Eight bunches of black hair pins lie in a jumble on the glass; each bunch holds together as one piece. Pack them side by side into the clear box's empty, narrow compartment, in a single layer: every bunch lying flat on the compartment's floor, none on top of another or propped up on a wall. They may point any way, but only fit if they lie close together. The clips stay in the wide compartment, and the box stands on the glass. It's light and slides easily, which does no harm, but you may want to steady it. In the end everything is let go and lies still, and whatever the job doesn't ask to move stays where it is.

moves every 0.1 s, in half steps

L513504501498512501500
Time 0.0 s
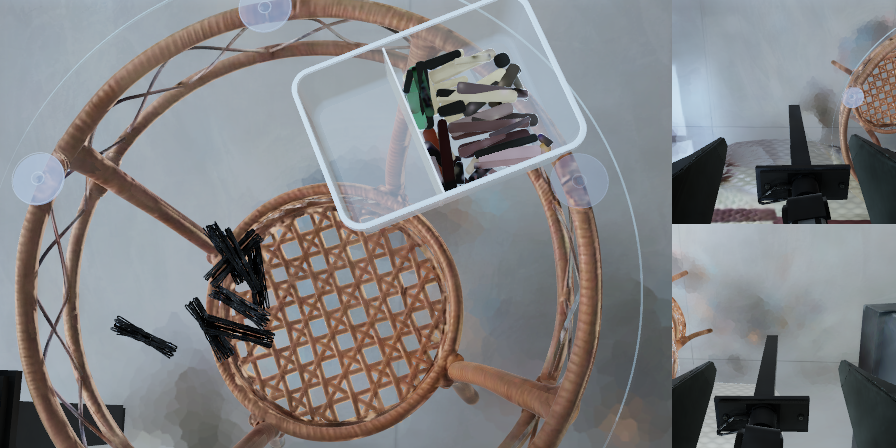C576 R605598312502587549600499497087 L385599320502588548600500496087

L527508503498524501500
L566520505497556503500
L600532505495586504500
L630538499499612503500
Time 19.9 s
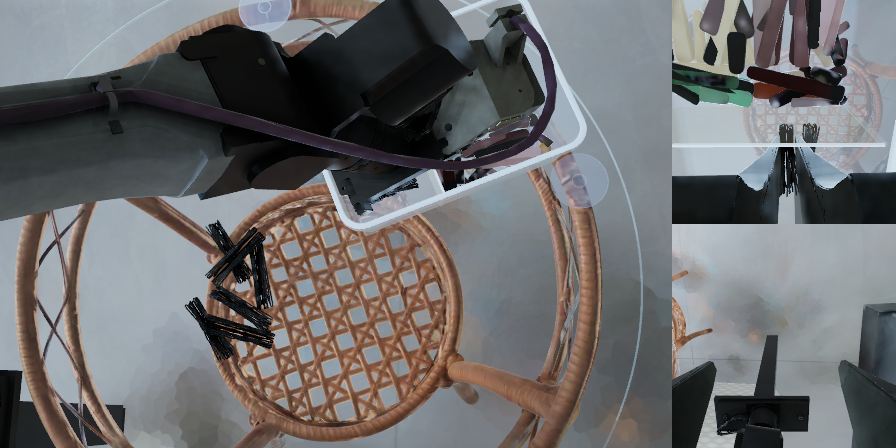C576 R605598312502587549600499497087 L499673299545588517533501406010

L512500470482502492514
L509500477487502494505
L507474485493504492500
L508448488498504488500
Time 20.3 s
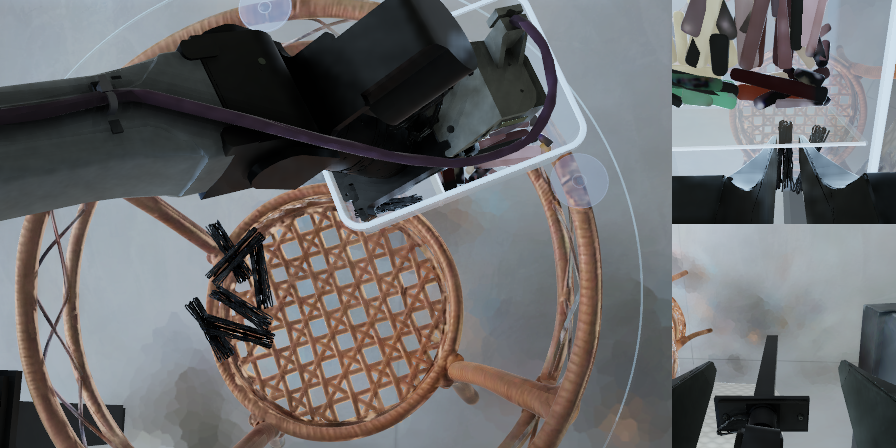C576 R605598312502587549600499497087 L500673297546588513533496406015

L510410492503504480500
L515372494506504472500
L512342493511504466500
L505338492511502466500
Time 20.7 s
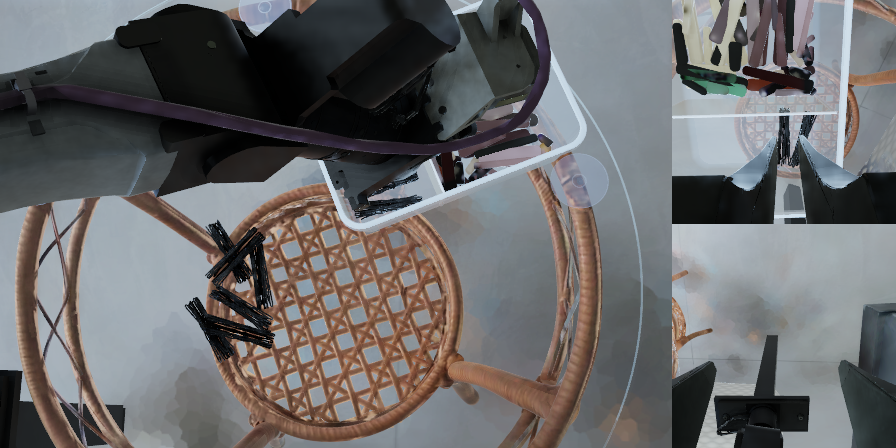C576 R605598312502587549600499497087 L501658297554582516533497406015

L460382473501486485510
L416428453491470504510
L379482441488454524506
L356526437486444537500
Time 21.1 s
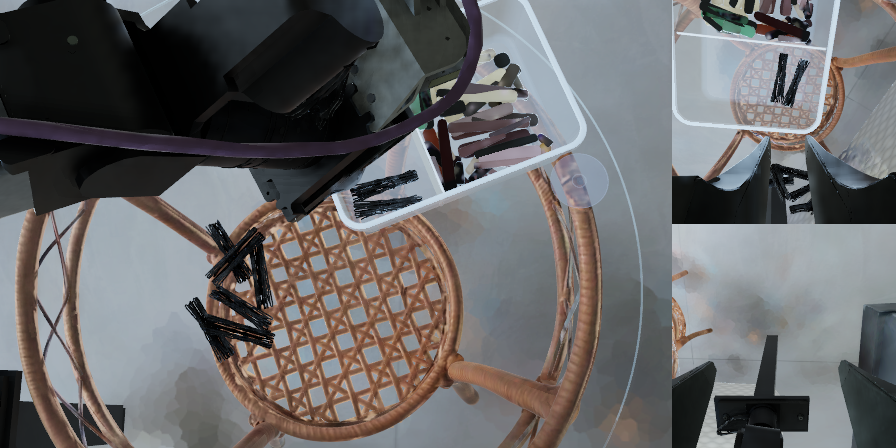C576 R605598312502587549600499497087 L487648291547586520547495412024

L360552442492442540500
L367560454496444536500
L408566473503458518500
L444574483506474504500
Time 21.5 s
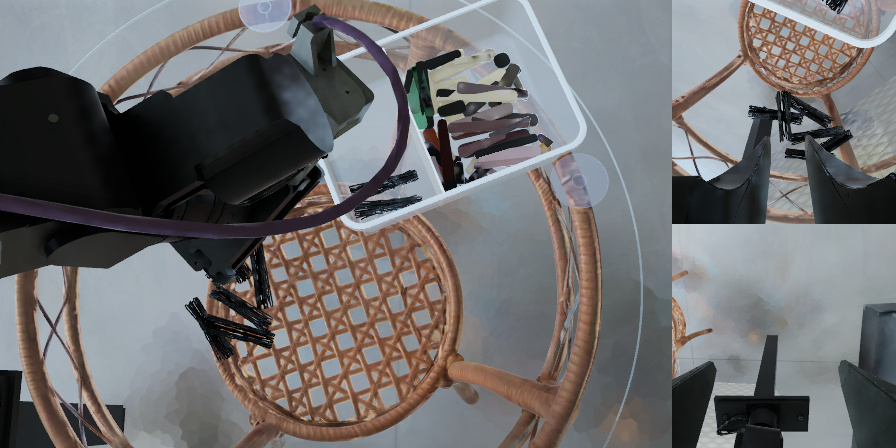C576 R605598312502587549600499497087 L469659285524594526568503427024

L472560489507486495500
L476542488506494498500
L482518487
L487506488
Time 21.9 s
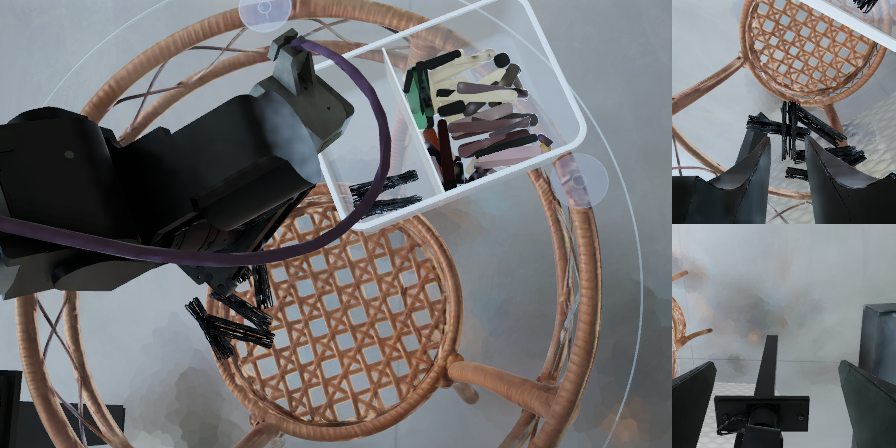C576 R605598312502587549600499497087 L467666285523593529571504430024

L489502489
L489500489
L489500489
L489502489
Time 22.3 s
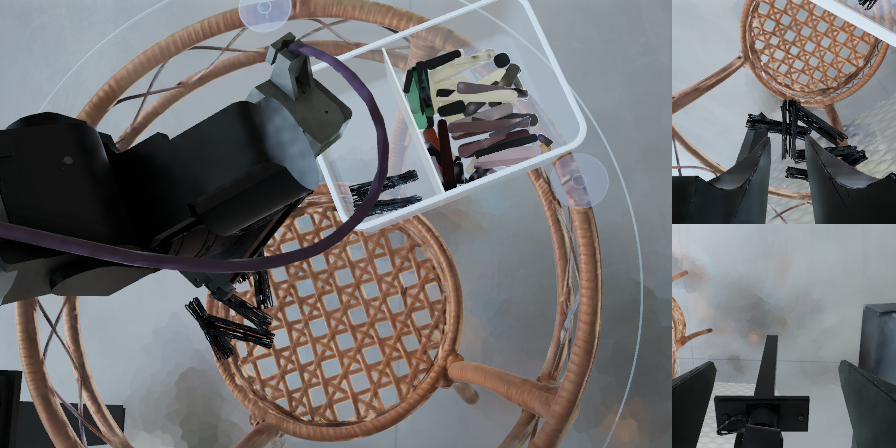C576 R605598312502587549600499497087 L467666284523593529571504430024

L493498492
L496498495
hold
hold
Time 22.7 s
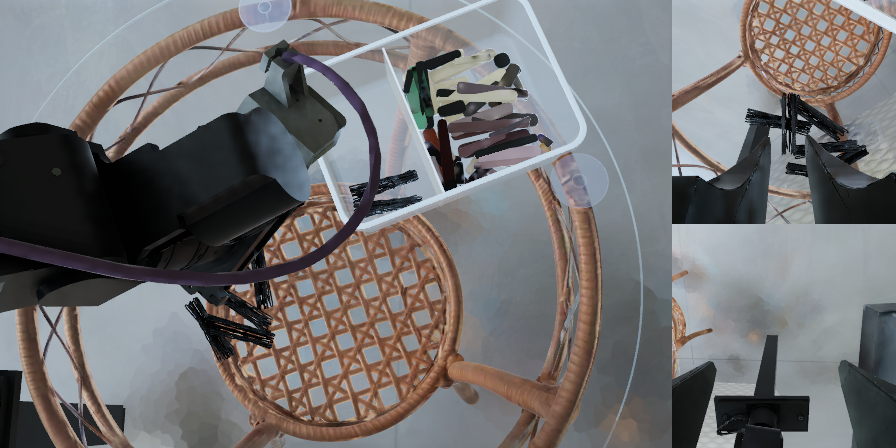C576 R605598312502587549600499497087 L466666284524592530571504430024

hold
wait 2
L497508499499502498500
L497518497499504498500
L494524496499506498500
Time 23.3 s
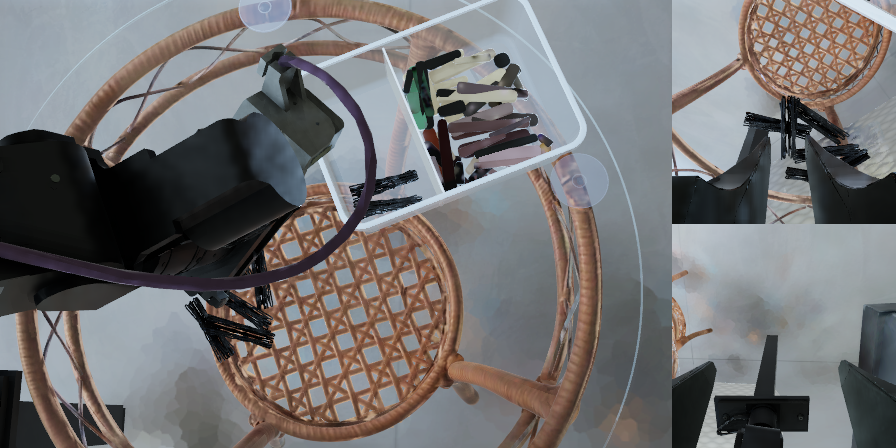C576 R605598312502587549600499497087 L466668284526592530571503430024

L497526497499506498500
L499518496499508498500
L501512497499508498500
L501508497497506499500
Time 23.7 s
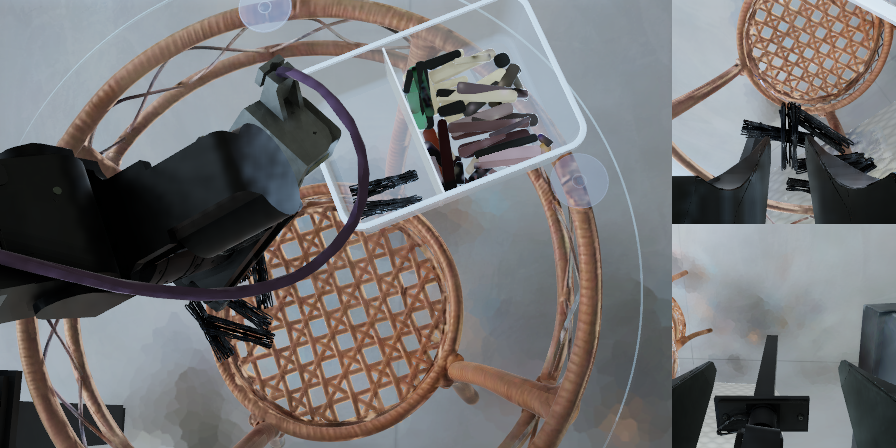C576 R605598312502587549600499497087 L466670284528591531570503429024

L500504496
L500502496
L500502496
L500502496
hold
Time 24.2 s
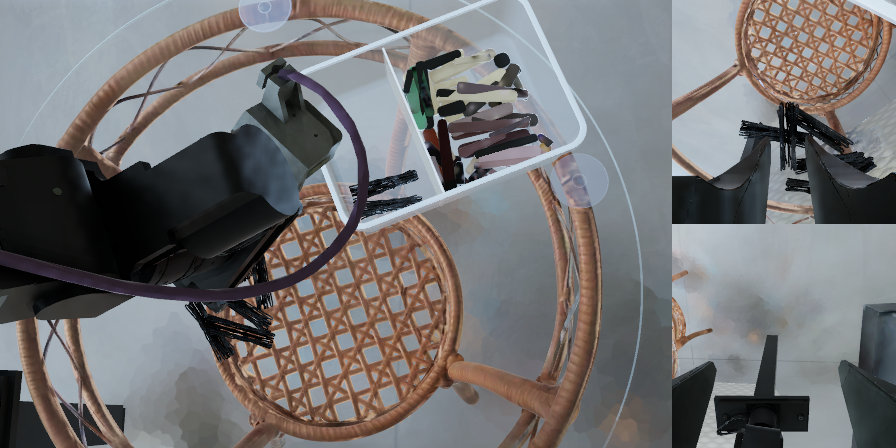C576 R605598312502587549600499497087 L466671283529591530569502428024

hold
L498508501500502500500
L498516501501500497500
L498518501503500497500
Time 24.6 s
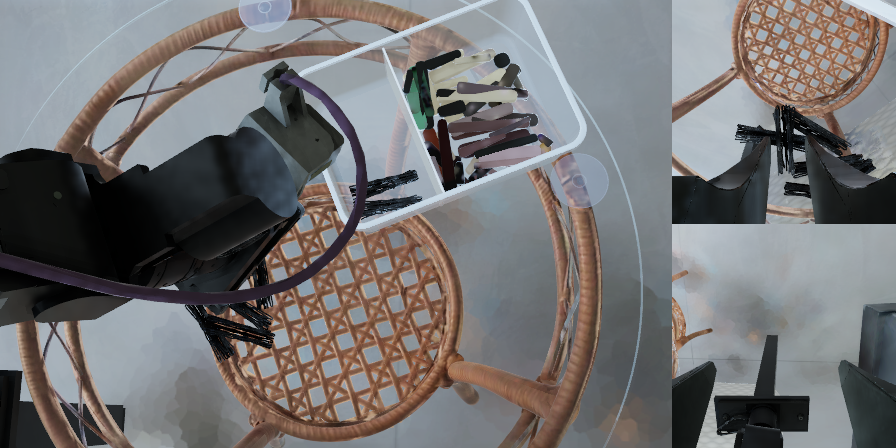C576 R605598312502587549600499497087 L467672283531590530568501427024

L498516501
L498510501502500499476
L499506503502500499476
L494506502501498502490
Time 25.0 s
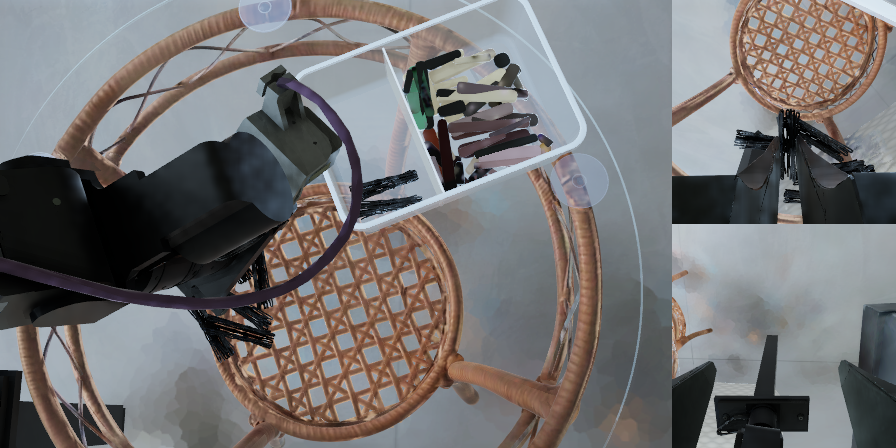C576 R605598312502587549600499497087 L467673283532589531568500427010

L494506502501498502490
L494506500501498502490
L496488501501498497490
L496468501503498492490
L508432505507502485490
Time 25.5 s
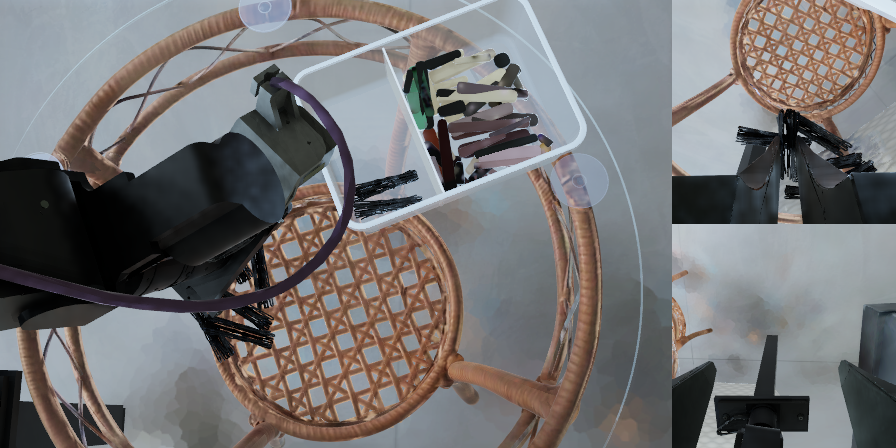C576 R605598312502587549600499497087 L467670283534588531568500427010

L519400510509506477491
L560398528510522481491
L604400548511536485491
L635424566512548491491
